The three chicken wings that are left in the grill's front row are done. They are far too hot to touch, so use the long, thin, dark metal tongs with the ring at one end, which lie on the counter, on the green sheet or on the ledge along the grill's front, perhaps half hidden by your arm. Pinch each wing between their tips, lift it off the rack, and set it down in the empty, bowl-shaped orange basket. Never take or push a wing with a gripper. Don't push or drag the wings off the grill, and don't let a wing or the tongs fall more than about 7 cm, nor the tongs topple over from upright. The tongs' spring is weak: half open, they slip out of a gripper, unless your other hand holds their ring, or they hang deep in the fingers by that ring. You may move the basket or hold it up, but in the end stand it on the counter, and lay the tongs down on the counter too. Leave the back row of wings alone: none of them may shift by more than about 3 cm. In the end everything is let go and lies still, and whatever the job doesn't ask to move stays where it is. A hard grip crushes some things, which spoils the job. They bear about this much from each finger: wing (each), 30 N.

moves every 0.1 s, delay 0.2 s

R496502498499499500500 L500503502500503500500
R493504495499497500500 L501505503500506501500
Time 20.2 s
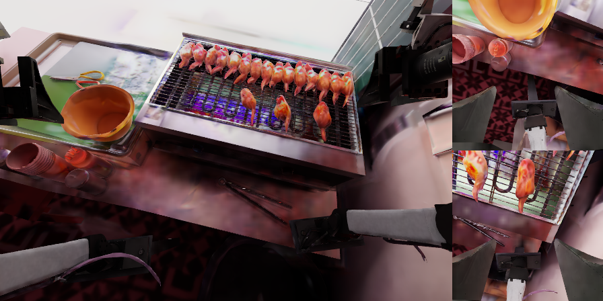C565 R593577323498587549599497510087 L406578304498588547600498508087

R484511488497493500500 L501511508501512502495
R475515482496490500500 L502515513502518502495
R468515478497487499500 L504516513502521502493
R467515477498487499500 L505514512503522502500
R470515479498488499500 L505512512503521502500
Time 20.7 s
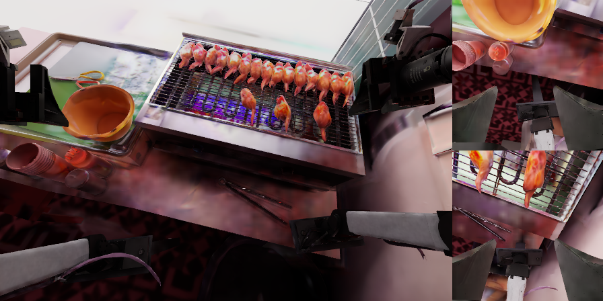C565 R588581318494590544598498517087 L406583306501589545600500498082

R471516479498489499500 L505511511504520502500
R471518479497489498500 L505511512504520502500
R470518478497489498500 L505512512504520501500
R470518479498490498500 L505511512505520501492
R470518479498490498500 L505513513505520501492
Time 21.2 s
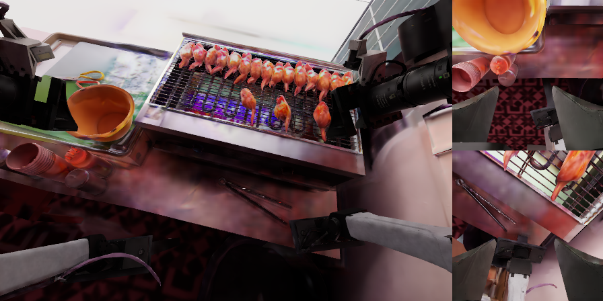C565 R574589308486592537592498539087 L406589310509589546597503475079

R471518478498490497500 L504513512504519501495
R471518478498491497495 L504513512505519501500
R471519479498491497495 L504513514505519501500
R472519479499491497500 L504514513505519501500
R473521479499491496500 L504515514506520501492
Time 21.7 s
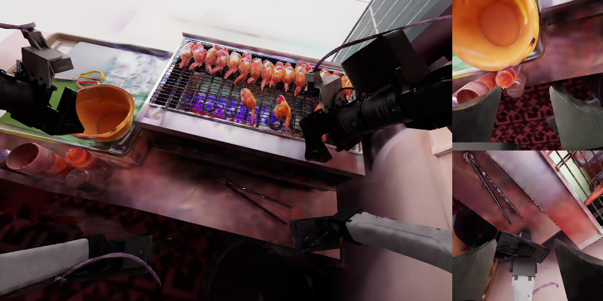C565 R561596299483594529582498557084 L407595314516587546589507455072

R473522479499491496500 L504516514506520501492
R476521482499492496500 L504514513505519500495
R480527485499492496500 L505515513506520500500
R482535487498492496500 L505516515508521500500
R488533488498493496500 L505514513507519500500
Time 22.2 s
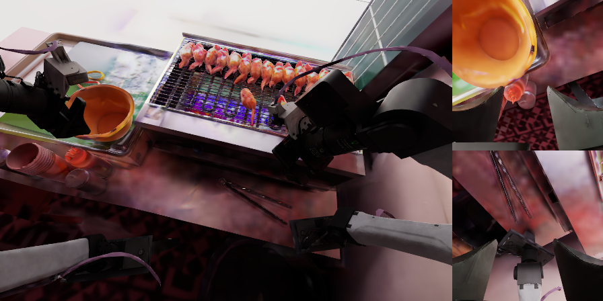C565 R549605289482596523570496571083 L408601318524585546576513437064

R493536490498494496500 L505513512507518500492
R495538492498493497500 L505513513508518500492
R498539492498493496500 L505512513507517500500
R499540492497492496500 L505510510506514499500
R499543492497490497500 L505507509506512499500
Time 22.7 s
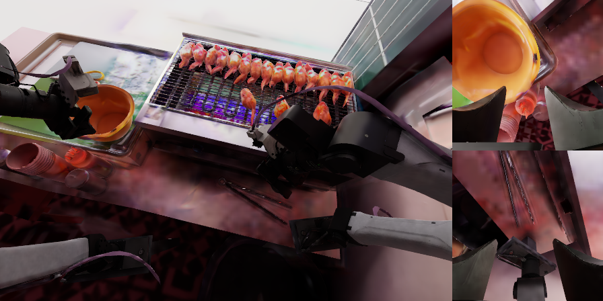C565 R544619286483597519563496578083 L408607322532583546561519423057

R500542492496490497500 L504505508505509499500
R501543491496489497500 L504503507504507498500
R500541491496489497500 L503502505503505498500
R501537490496490497500 L503502504502503498500
R501527491496492498500 L503501504502502498500
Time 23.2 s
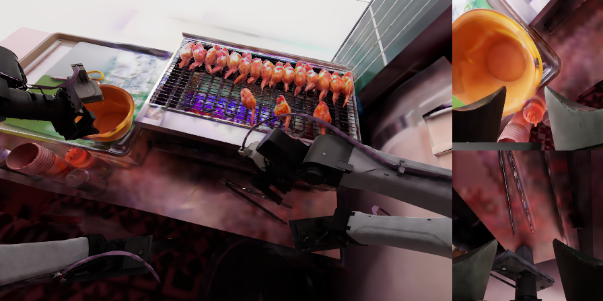C565 R544636285484597516555495583083 L409609324535581546552524418057

R500522492497493499500 L503500504502502497500
R499519493497494499500 L503500504501502497500
R500519492497494499500 L502500503
R500517493497495499500 L501500502
R500515493498495499500 L500498502
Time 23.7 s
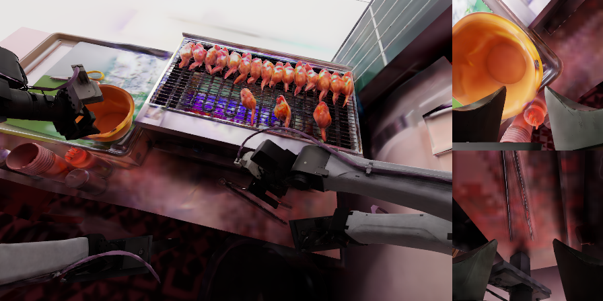C565 R544646283485598513548496587083 L409610325537581546551524417057

R500512494498496499500 L500497501
R500512493498496499500 L500497501
R500512494498496500500 L499498501
R500512494497496499500 L499498501
R500510494497497499500 L499498501
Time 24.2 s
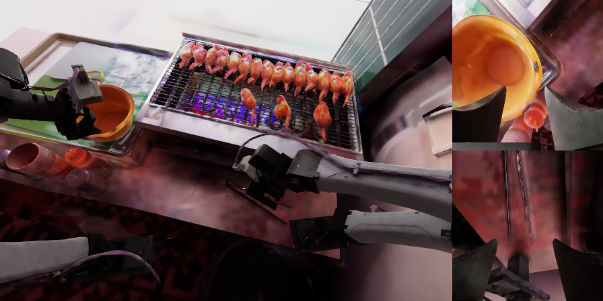C565 R544650283485598512546497589083 L410610325539580546550523417057

R500507495498497500500 L499498501
R500505495 L499498501
R500504495 L499498501
R499503495 L500498501
R499502496 L500498501
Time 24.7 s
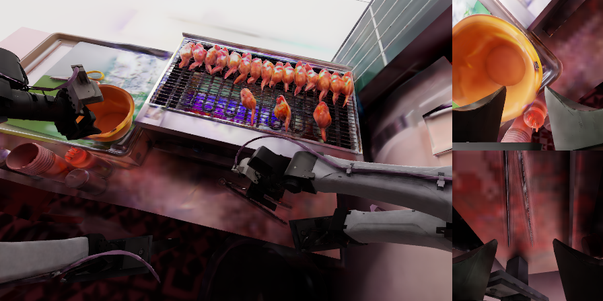C565 R544652282486598510544497590083 L409610325539580546550523417057

R500502496 L500498501
R500501497 L500498501
hold
hold
hold
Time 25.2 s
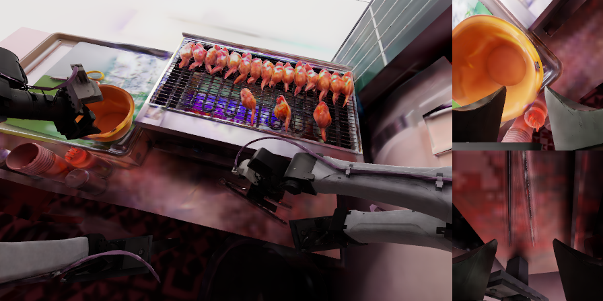C565 R544653281485599509543498590083 L409610325539580546550524417057

hold
R498506500 L500505500
R496511499 L500510500
R495524495499501499500 L500523499
R495534493499502498500 L502537495
R498537492498503497500 L503546490496500499500
R501535494498504496500 L504544489496500499500
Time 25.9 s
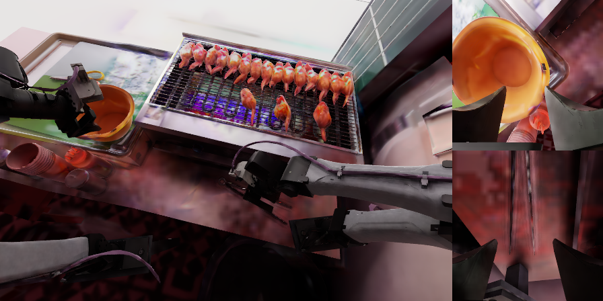C565 R541658281482598510541498591083 L409611328538579549550527418057

R503532497499504497500 L503539490496500499500
R504530498499503497500 L502538490496499500500
R506523498499503497500 L500537489495499501500
R505517498500503497500 L502531487494499500500
R503509499500503498500 L502522489495500500500
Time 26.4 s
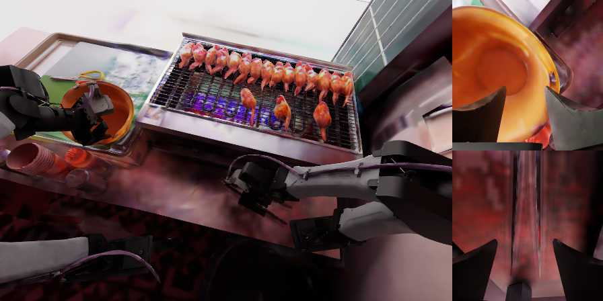C565 R540673279484598508541499591083 L409624327538578550550528418057

R503505500500503498500 L502517490495500500500
R503503501500503499500 L501515490495500500500
R503502501 L501515490496499500500
R503502501500502498460 L501514491496499500460
R503502501500502498460 L502514490496500500460
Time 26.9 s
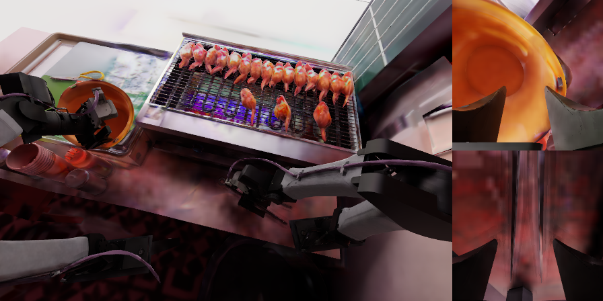C565 R540674279484598508541499591083 L409626327538578549550527418057

R502501502501502499460 L501510492497500500461
R501500502501502499460 L500507495498500500483
R501500502500502499465 L500504498499500500495
R501500501500501500487
R500500501500501500493
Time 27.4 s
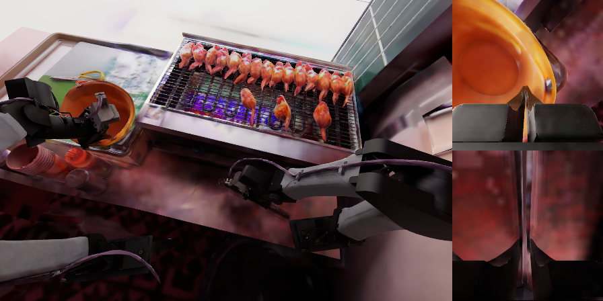C565 R540675279485598508543499590011 L409629325538580547551525417000

R500500501500500500493
R500500501500500500493
R498496501 L500495500
R497491502 L500490500
R491479505 L500477501
R485467508 L500463502
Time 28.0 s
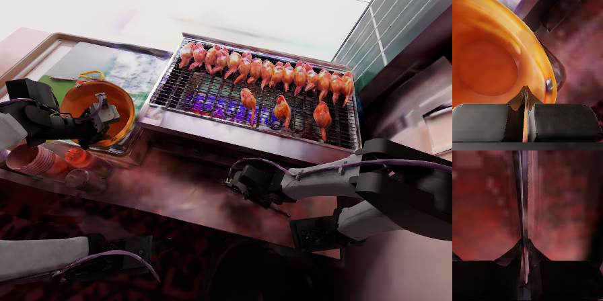C565 R541675278486599508543499590008 L409630324538580546551523417000

R474454514503500504493 L498446509504500501500
R463445520505500507493 L497436511506500501500
R458440524505500508493 L500435508507500502500
R460438522505499508493 L504439503507500502500
R467442518505496507493 L512450495507500502500
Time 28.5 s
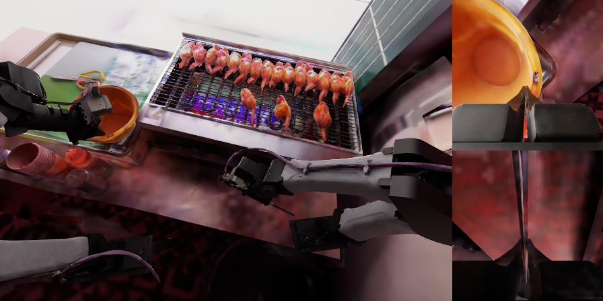C565 R538662280492600505544499590008 L410619323539582541551518416000

R473444515504494507493 L520459488507500501500
R477451512504493507493 L522467485506499501500
R481451509504490508493 L526477479504498500500
R485449507504487507493 L530488472
R487447505504486507493 L531494469
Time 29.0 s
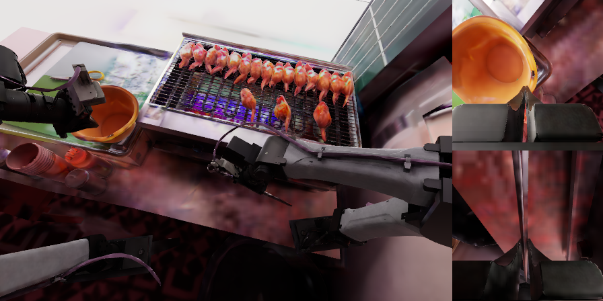C565 R530644284491599505542499591008 L415605320538580546549524416000

R489448507504484508493 L530493470500497499500
R493449506503483508493 L529493470501496499500
R497451505503483508493 L529493471501496499500
R503454507502482509493 L529494471501496499500
R510457508502481509493 L529494471501495499500
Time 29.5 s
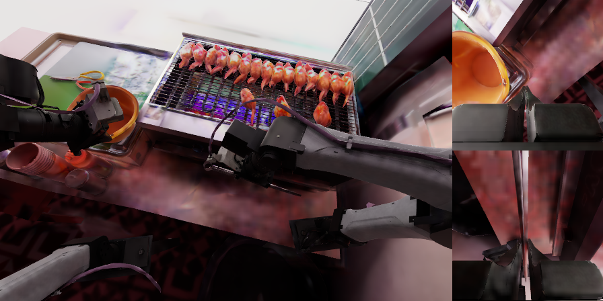C565 R531628285491600504529498596008 L429604307539581544547524415000

R514460510502482508493 L527495472501495499500
R518461511502481508493 L526495472501494499500
R521462512502480508493 L526496472500493499500
R522464512502480509493 L525496472500493499500
R520466511503480509493 L525496473500492499500
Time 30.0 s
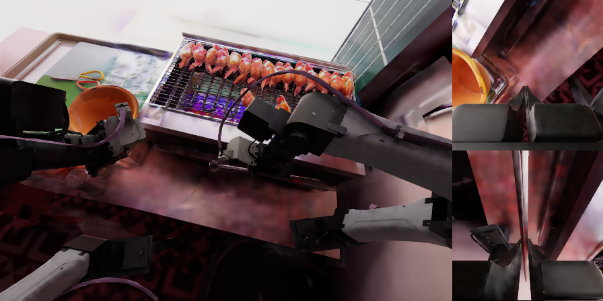C565 R539616288490600501512500599008 L443603295540580544545525414000

R518469509503480509493 L525497473501491499500
R516471508503481508493 L523497475501491499500
R511475507503484508493 L523500477501490499500
R507478506503487508493 L524502480501489499500
R503482504502489508493 L522503483502489498500
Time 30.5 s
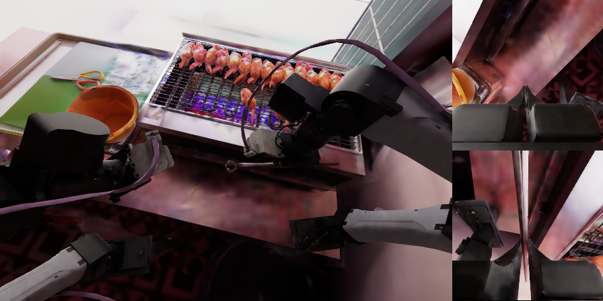C565 R550607292489599498494502600008 L457604283540581542542524413000

R500485502502492507493 L523507488502489498500
R497487500503494507493 L526512491502490498500
R496488499503496507493 L524514493501491499500
R496488499502497507493 L524516493501491499500
R496488499502497506493 L527517494502492498500
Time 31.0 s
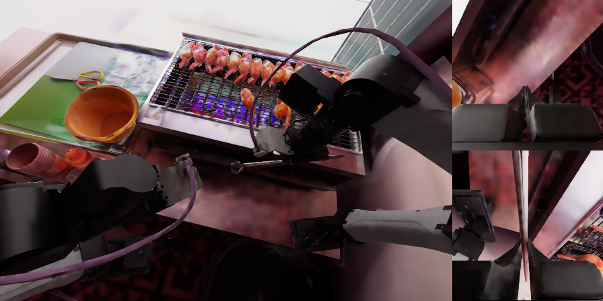C565 R553605293488599497486502599008 L470608275540581543544525414000

R496489499502497506493 L526515494502493498500
R496490499502498505493 L526516494502493499500
R498494499501499504493 L528517494502494498500
R499497500 L527516494502494498500
L526517493501495499500
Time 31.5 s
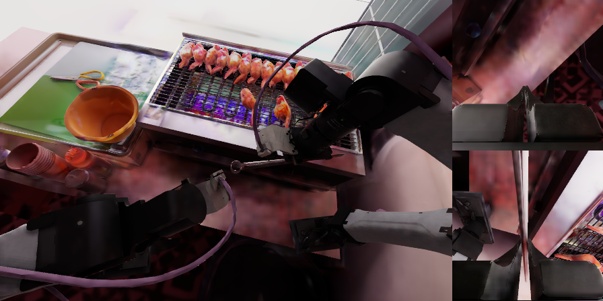C565 R552602293483598498484499599008 L485618271538581544546525415000

L529517493502495498500
L528515494502495498500
L529514494502495498500
L533513494502495497500
L534509494502496496500
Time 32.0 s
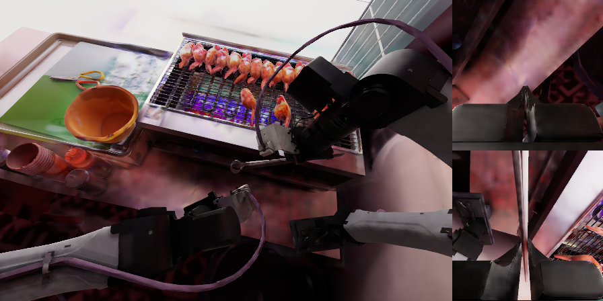C565 R552602293482598498483499599008 L495628267536582544546525415000

L539505494502496495500
L543502495503496493500
L543502495503496493500
L541504494503497494500
L542504494503497494500
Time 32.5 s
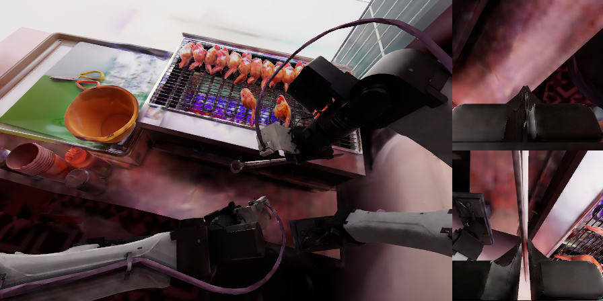C565 R552602293482598498483499599008 L506639263534583544546526415000

L542503495502497494500
L532497498502496494500
L529495499502496494500
L528494498503497493500
L529495497503497493500
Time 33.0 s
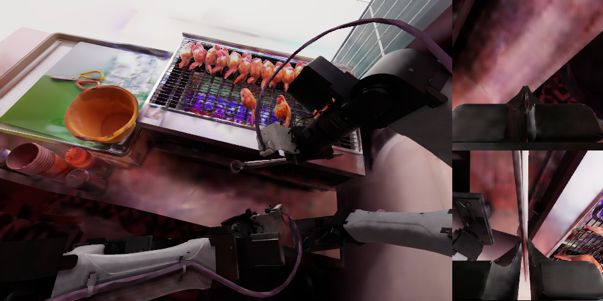C565 R552602293482598498483499599008 L516646260533583544546527416000

L525495498502498495500
L524493499502497495500
L523491500502497494500
L522491499502498494500
L521491500502498494500
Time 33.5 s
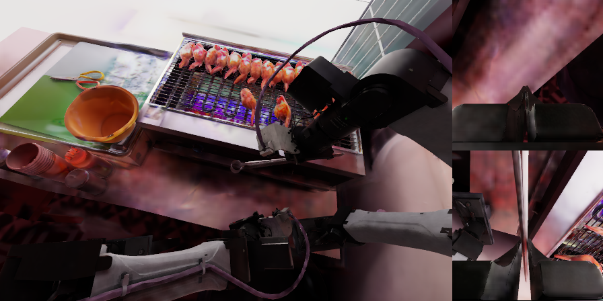C565 R552602293482598498483499599008 L522650259533583545547527416000

L521491500502498494500
L520491499502498494500
L518490500502498495500
L516488500503498495500
L515487501503498495500
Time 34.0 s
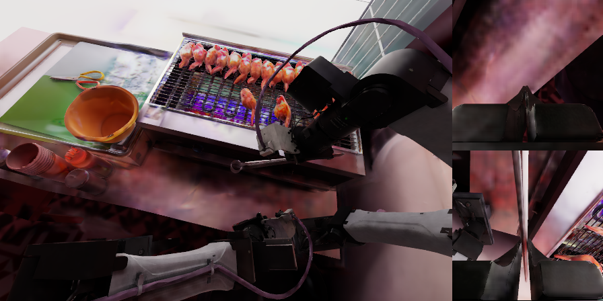C565 R552602293482598498483499599008 L525652258534583545547526416000

L514487501502498495500
L514487502502497495500
L514487502502497495500
L510490501502498496500
L504495501
